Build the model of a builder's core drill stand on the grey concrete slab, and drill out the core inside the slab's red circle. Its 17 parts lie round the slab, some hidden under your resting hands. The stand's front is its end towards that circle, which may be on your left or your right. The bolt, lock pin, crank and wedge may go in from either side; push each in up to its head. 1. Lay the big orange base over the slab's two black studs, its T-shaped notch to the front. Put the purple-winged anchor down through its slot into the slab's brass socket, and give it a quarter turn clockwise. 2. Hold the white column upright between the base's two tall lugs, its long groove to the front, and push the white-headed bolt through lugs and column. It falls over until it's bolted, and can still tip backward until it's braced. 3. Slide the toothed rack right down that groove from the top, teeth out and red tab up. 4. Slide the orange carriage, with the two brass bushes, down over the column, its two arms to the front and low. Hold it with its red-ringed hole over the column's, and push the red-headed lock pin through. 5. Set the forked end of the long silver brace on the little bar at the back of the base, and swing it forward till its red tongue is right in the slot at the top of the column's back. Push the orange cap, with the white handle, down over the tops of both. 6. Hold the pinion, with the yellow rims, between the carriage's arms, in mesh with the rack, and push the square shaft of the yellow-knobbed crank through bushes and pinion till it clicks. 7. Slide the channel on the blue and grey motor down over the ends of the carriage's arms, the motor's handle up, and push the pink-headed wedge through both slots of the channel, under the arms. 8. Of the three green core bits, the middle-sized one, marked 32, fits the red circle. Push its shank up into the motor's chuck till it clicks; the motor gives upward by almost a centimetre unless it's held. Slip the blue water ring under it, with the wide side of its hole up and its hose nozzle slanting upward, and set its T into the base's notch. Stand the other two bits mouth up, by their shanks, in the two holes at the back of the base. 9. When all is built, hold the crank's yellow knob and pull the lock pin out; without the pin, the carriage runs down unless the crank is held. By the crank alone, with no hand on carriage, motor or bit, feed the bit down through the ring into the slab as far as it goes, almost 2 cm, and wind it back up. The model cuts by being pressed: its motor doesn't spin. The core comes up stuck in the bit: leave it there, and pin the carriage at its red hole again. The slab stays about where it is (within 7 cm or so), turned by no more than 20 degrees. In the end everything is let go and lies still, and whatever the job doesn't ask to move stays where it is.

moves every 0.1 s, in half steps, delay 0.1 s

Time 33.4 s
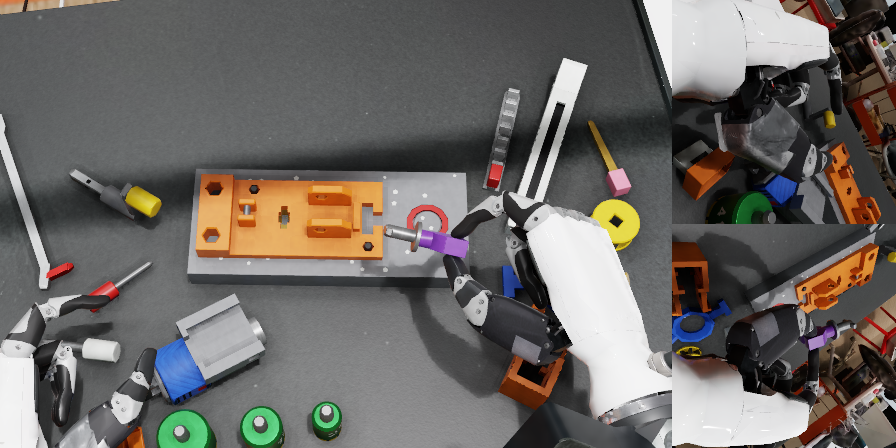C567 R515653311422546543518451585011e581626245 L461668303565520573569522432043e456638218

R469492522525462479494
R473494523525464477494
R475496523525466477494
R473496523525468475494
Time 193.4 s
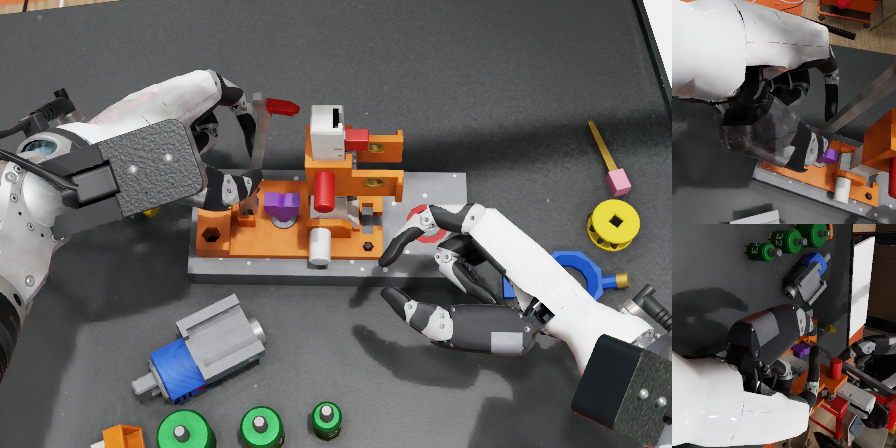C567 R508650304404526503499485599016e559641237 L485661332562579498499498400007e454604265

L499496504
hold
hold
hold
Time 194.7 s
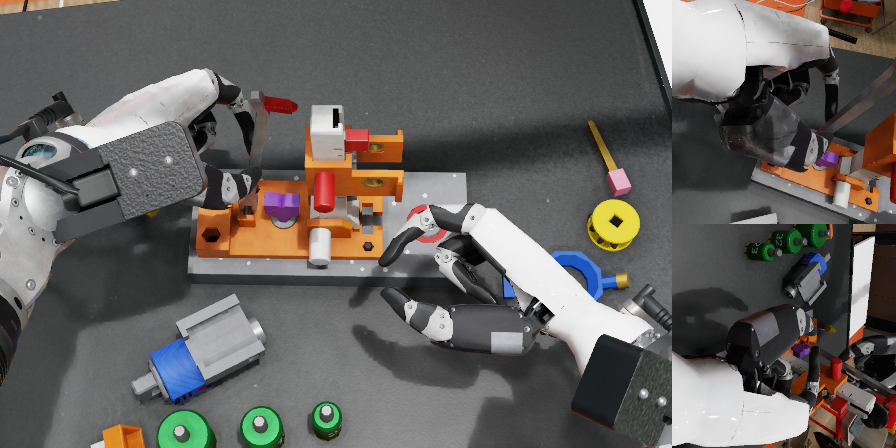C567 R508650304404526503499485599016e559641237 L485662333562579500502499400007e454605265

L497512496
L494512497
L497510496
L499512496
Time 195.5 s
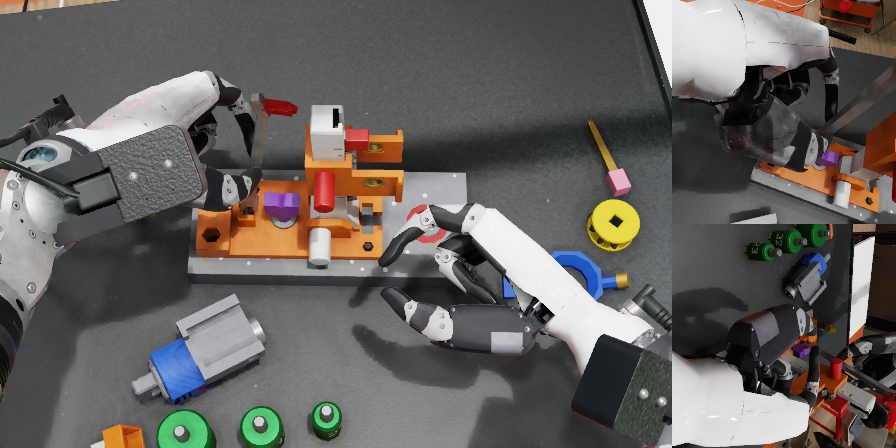C567 R508650304404526503499485599016e559641237 L485662333562578500501499400007e454605265

L494512497
L492512499
L494512497
L494512497
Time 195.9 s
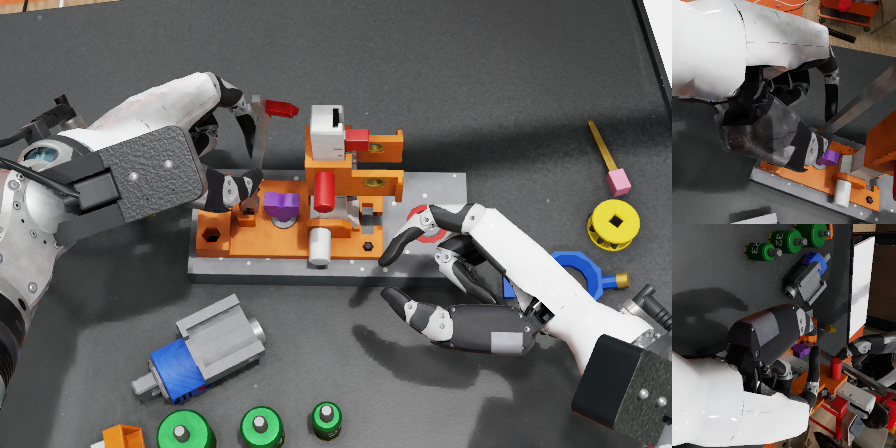C567 R508650304404526503499485599016e559641237 L485663333562578499500499400007e454606265

L497512496
L497512496
L497514496
L494514497
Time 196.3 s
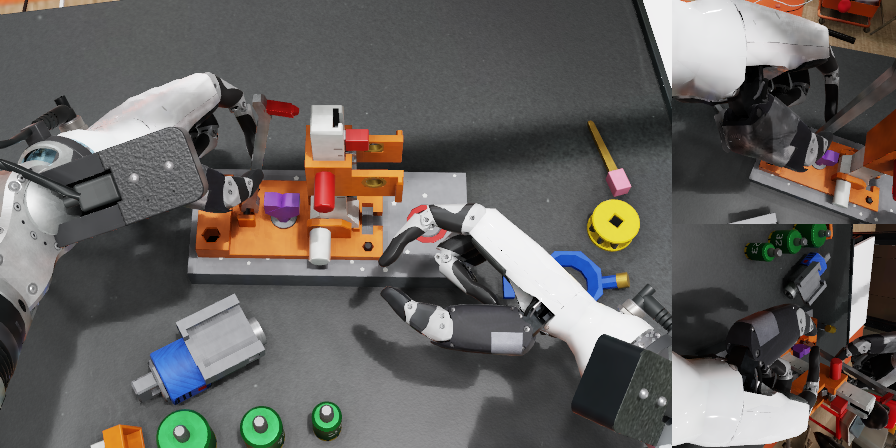C567 R508650304404526503499485599016e559641237 L485663333562578500501499400007e454606265

L494514497
L492516497
L493516495
L493516495
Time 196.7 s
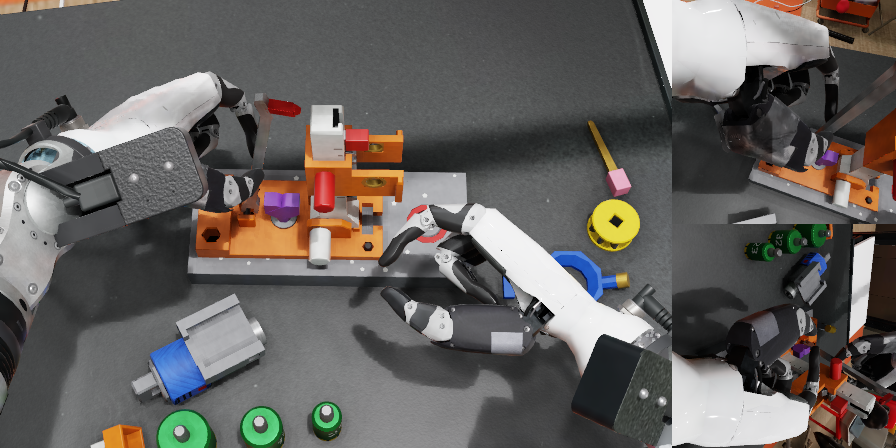C567 R508650304404526503499485599016e559641237 L486663333563578500500500400007e455606265

L493516495
L492514497
L492514497
L495512495
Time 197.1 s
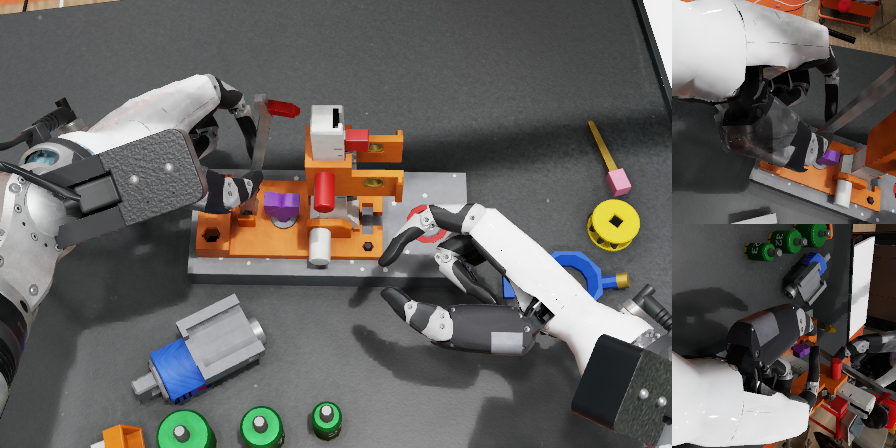C567 R508650304404526503499485599016e559641237 L485664333562578500502499400007e455606265

L499506496
L499504496
L498504498
L498504498
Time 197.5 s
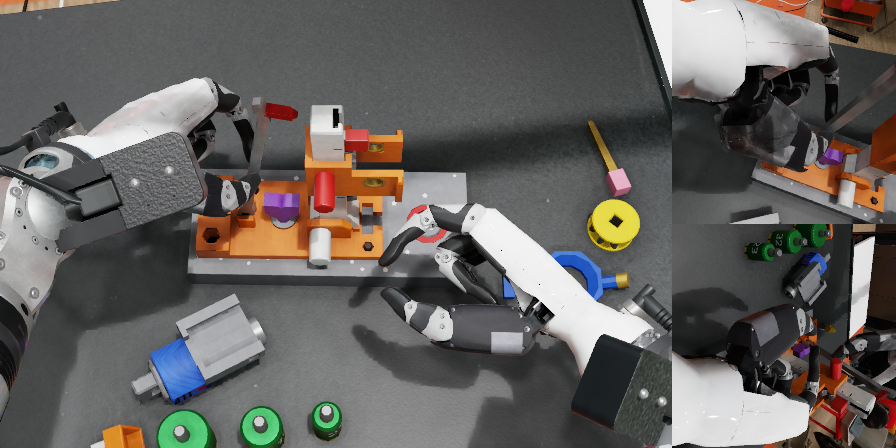C567 R508650304404526503499485599016e559641237 L485664333562579500502499400007e455607265

hold
hold
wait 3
L498504498502496500498
L500504498
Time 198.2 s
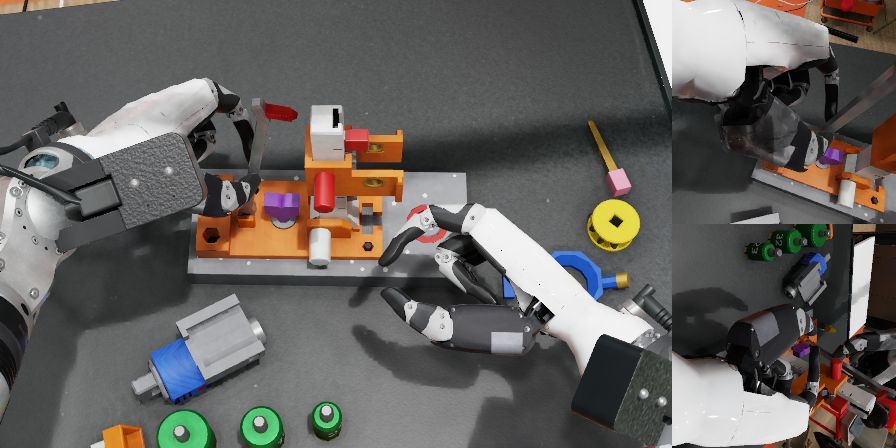C567 R508650304404526503499485599016e559641237 L485665332562578501502499400007e454607265

L500506498504494499498
L500506500504496497498
L504504499504498499498
L506500501504500502498
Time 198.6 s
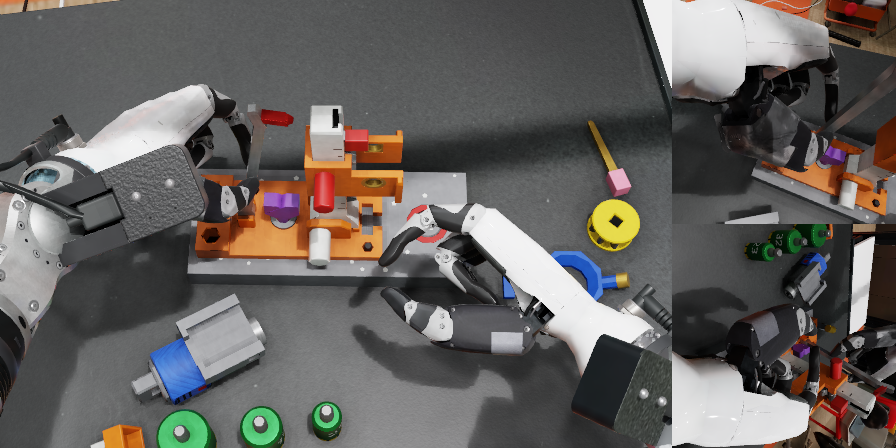C567 R508650304404526503499485599016e559641237 L484665332563578503504501400007e453607264

L506500499503498506498
L508500499503500508498
L506500501
L504500502
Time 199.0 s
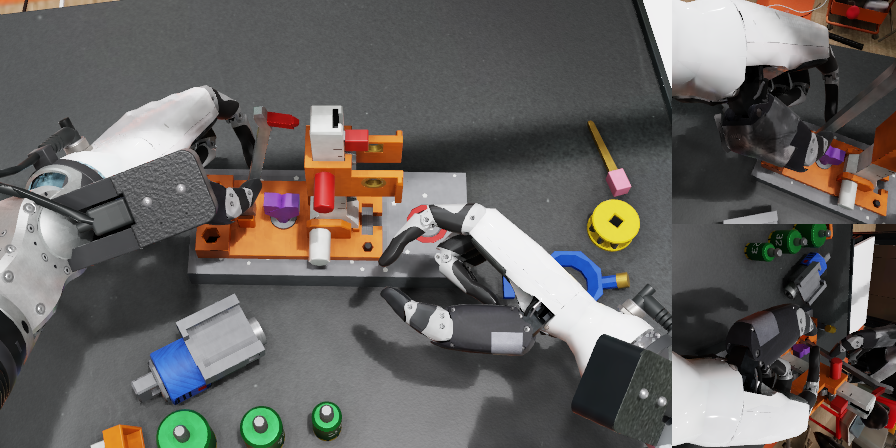C567 R508650304404526503499485599016e559641237 L485666332560580504505502400007e453606264

L504498501
L504498501
L504498501
hold
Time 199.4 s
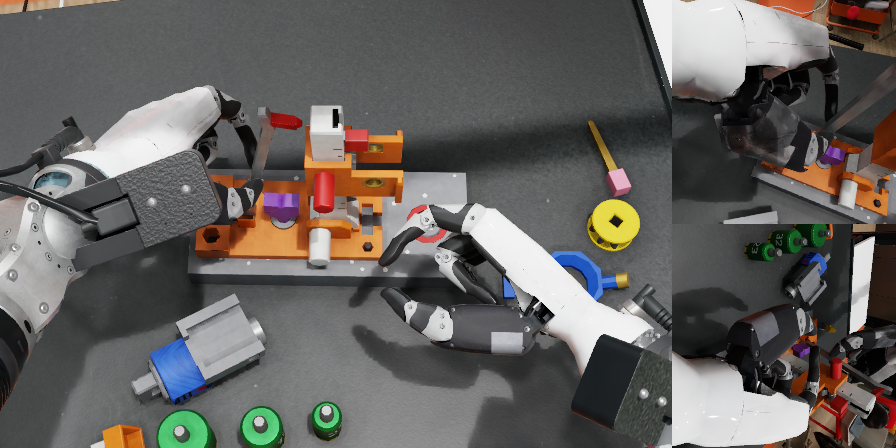C567 R508650304404526503499485599016e559641237 L485666332560580505505502400007e453605264

hold
hold
hold
L504498501
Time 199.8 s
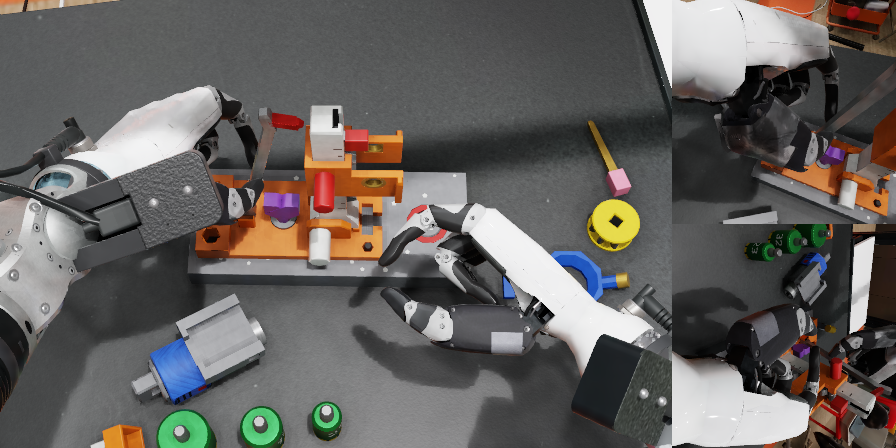C567 R508650304404526503499485599016e559641237 L485666332559580505505502400007e453605264

L504500501501500504498
L504500501
L504502501501500506498
L504500501499500506498
L504500501499500506498
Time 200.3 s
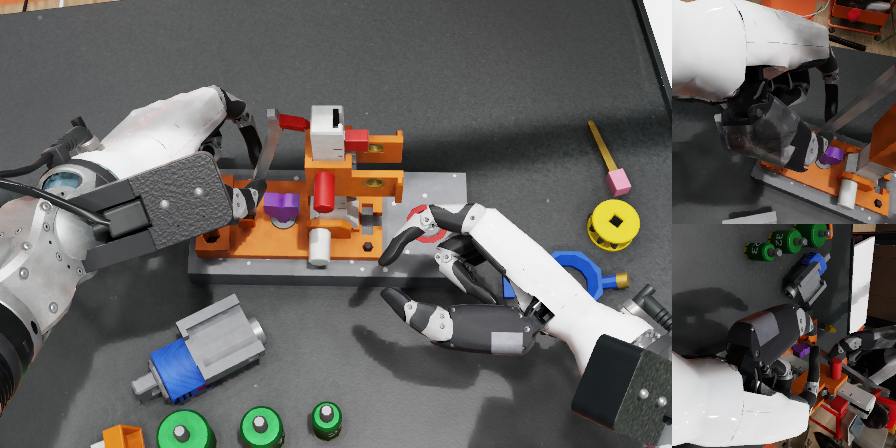C567 R508650304404526503499485599016e559641237 L486666332557582505505503400007e453604264

L504500501499500506498
L504500501501500506498
hold
hold
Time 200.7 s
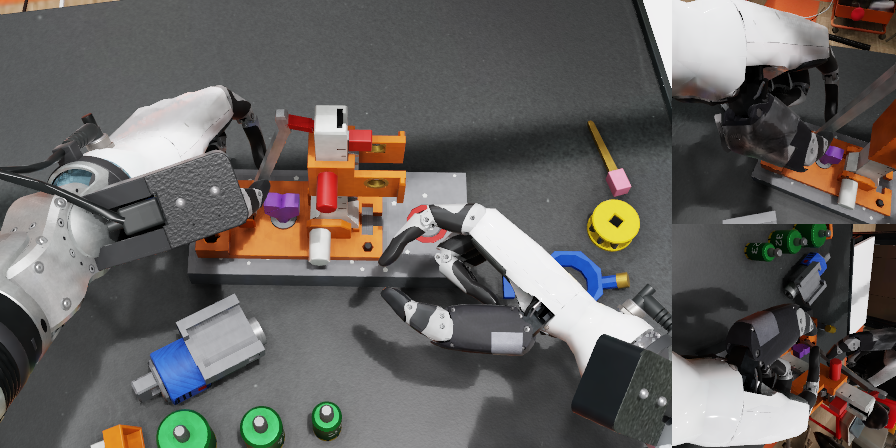C567 R508650304404526503499485599016e559641237 L486666332554584505505503400007e453603265

hold
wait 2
L502500500
L504500501502500502498
L504502501501500504498
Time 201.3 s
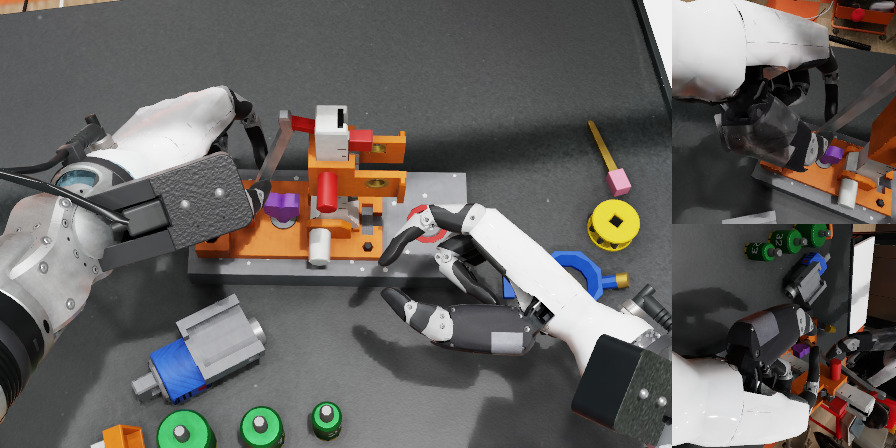C567 R508650304404526503499485599016e559641237 L486666332553584505505503400007e453603265

L504502499501500506498
L504502501
L504502501499500506498
L504502501
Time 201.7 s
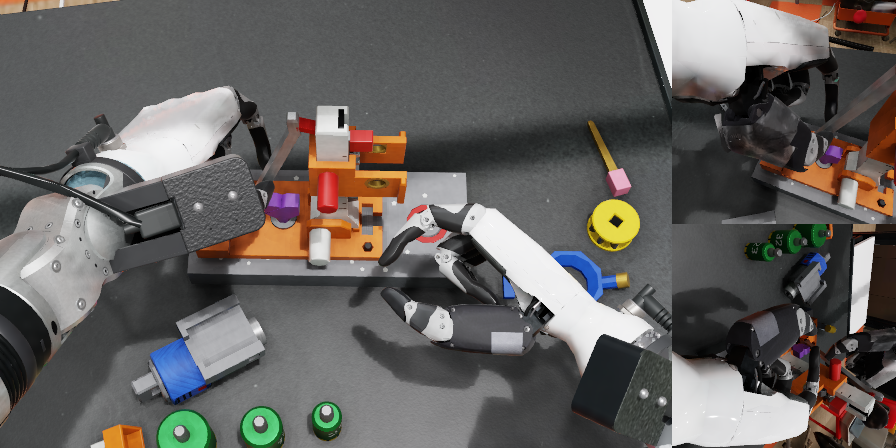C567 R508650304404526503499485599016e559641237 L487666332551586506505504400007e453602265

L504502499499500506498
hold
hold
hold
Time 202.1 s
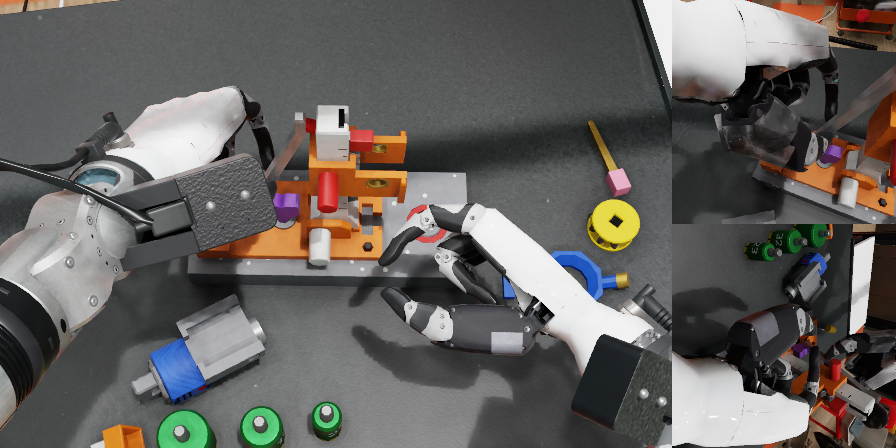C567 R508650304404526503499485599016e559641237 L487666332549587506505504400007e454602266

hold
hold
L502500500500500502498
L504502499501500504498
L504502499501500506498
